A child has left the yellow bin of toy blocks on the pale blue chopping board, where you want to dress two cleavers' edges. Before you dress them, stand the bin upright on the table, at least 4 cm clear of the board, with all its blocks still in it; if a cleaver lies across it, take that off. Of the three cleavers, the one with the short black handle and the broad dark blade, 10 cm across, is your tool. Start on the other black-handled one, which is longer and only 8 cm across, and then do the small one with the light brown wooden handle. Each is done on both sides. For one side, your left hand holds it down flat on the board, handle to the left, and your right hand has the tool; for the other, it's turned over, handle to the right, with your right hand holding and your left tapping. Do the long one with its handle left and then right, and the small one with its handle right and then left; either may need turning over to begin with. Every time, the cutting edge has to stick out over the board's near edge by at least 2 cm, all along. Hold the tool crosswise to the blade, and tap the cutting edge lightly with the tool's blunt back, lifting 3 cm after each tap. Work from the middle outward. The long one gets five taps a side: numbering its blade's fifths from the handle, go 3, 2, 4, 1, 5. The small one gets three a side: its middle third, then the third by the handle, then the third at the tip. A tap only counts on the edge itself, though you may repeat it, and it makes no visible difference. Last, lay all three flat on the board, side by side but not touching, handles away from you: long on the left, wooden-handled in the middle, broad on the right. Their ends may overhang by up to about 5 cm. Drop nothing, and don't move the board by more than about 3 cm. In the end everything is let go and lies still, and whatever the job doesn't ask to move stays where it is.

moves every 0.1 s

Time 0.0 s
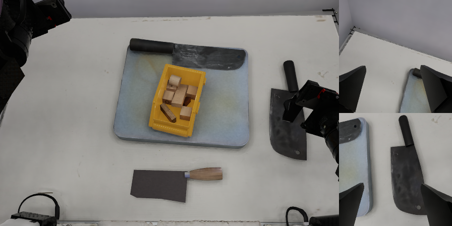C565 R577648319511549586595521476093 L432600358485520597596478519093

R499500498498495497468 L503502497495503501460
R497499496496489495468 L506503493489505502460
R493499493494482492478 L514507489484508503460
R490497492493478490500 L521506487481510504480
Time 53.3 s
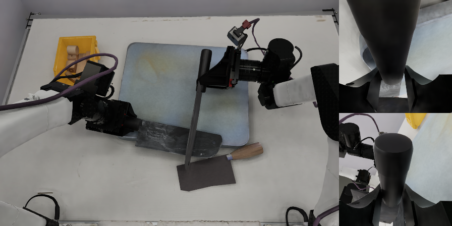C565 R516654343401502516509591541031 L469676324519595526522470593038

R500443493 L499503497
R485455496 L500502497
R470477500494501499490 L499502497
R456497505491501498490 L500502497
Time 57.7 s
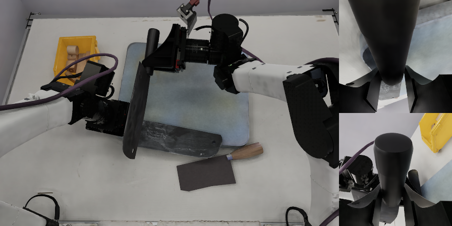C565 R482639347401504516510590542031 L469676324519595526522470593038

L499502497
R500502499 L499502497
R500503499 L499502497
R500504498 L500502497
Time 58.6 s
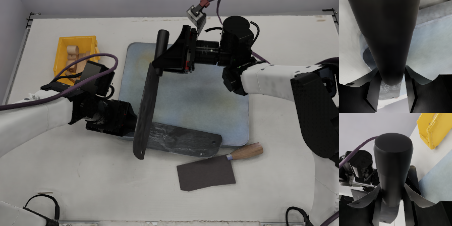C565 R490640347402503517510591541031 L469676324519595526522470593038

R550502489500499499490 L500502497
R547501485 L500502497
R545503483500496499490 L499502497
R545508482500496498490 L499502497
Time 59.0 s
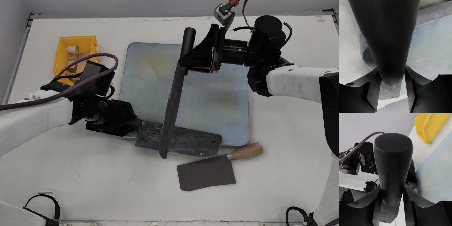C565 R506637346402503519510590542031 L469676324519595526522470593038

R545512482500496498490 L499502497
R546514482499496498490 L500502497
R546515482498496498490 L500502497
R545515482497496498490 L500502497
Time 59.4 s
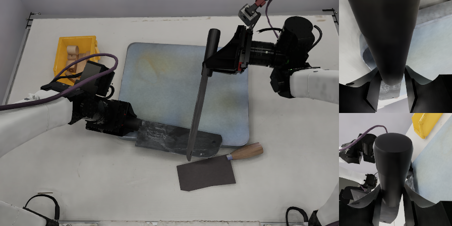C565 R521637344402502519511589545031 L469676324519595526522470593038

R530530483496496498490 L499502497
R515545484494496498490 L499502497
R502548485492495499490 L499502497
R497554486491495499490 L500502497
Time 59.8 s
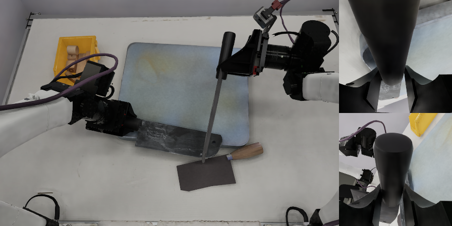C565 R528639343402502520511587549031 L469676324519595526522470593038

R497559489490496499490 L500502497
R497558489490497499490 L500502497
R497556489490497499490 L499502497
R497553488491498499490 L499502497
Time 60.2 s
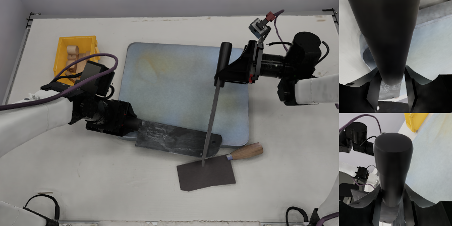C565 R528649343402502518511587547031 L469676324519595526522470593038

R497551488491498499490 L499502497
R497544488493498499490 L500502497
R497539489495498498490 L500502497
R497510489497498498490 L500502497
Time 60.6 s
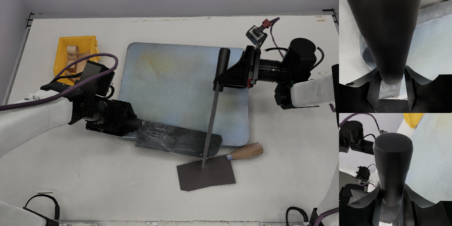C565 R528653342402502518509590543031 L469676324519595526522470593039

R497484490498498498490 L500502497
R497467490497498498490 L499503497
R497453490497498498490 L499502497
R497470491494498498490 L500502497
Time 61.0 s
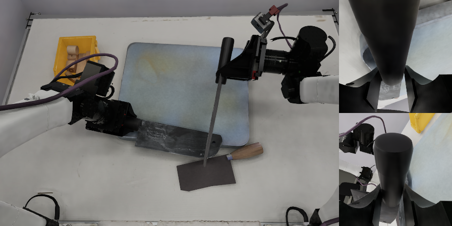C565 R528640341402501518510586550031 L469676324518595526522470593039

R497493494491499498490 L500502497
R497515495487499498490 L500502497
R497525495485499498490 L500502497
R497524496487499499490 L500502497
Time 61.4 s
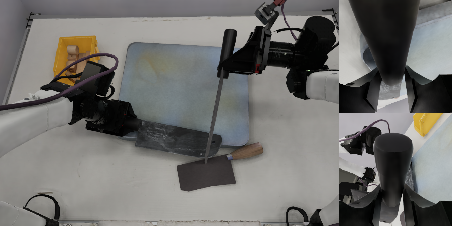C565 R528635341402502518510586550031 L469676324518595526522470593039

R497522496488499499490 L500502497
R497521496489499499490 L500502497
R497520497489499499490 L500502497
R498517497491499499490 L500502497
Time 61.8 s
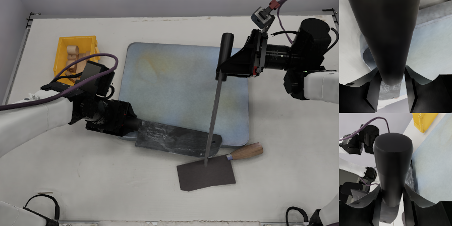C565 R527638341401503517510589545031 L469676324518595526522470593039

R500511498494500499490 L500502497
R501505498 L500502497
L500502497
L500502497
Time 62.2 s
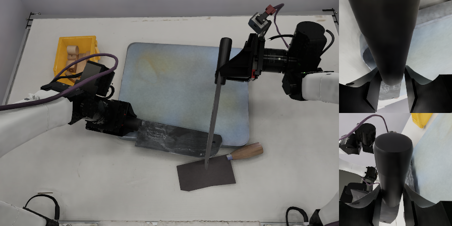C565 R527641340401505516511591541031 L469676324518595526522470593038

R501498500 L500502497
R500497500 L500502497
R500497500 L500502497
R500497500 L500502497
R500497500 L500502497
R500497500 L500502497
R500497500 L500502497
R500497500 L500502497
R491490505497498503490 L500497503
R480482511493497505490 L500493510499501499490
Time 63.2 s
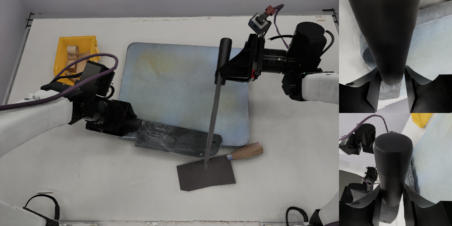C565 R526640340401504516510591539031 L469676324518595526522471593038

R469476516491496506490 L500492516499502499490
R461474523491495506490 L501492522500503499490
R461474525491497505490 L501491527502503498490
R463473527491498505490 L501494531504503498490
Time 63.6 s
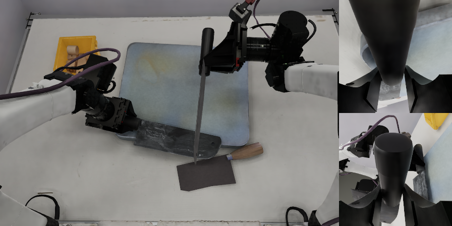C565 R515634343400500508503594533031 L468676325517597518526478594039

R464474527490499505490 L501496534506502497490
R464474529490499506490 L502498537508502497490
R463475529488499507490 L502498536510500497490
R463474529487498507490 L502498535511499497490
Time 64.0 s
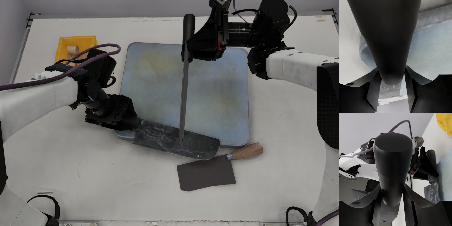C565 R506628348400497503498597526031 L468676325518598513529482594039

R468476527487499507490 L502498535512498497490
R479481521491501506490 L502498535513498497524
R490486516494503504490 L502498535513498497524
R496490513497504503490 L502498535513498498523
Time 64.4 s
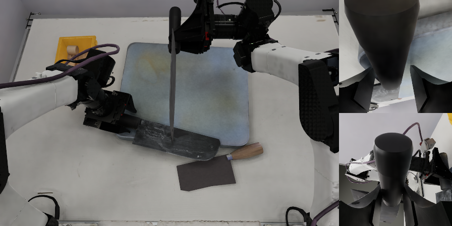C565 R498624352400494499493599515031 L467677327517598513528483594060

R497491513499505503490 L507493531512499496500
R497492513501505503490 L506493530512499497500
R497493513501505503490 L506493530512499497500
R498494512501505502490 L506493530512499497500
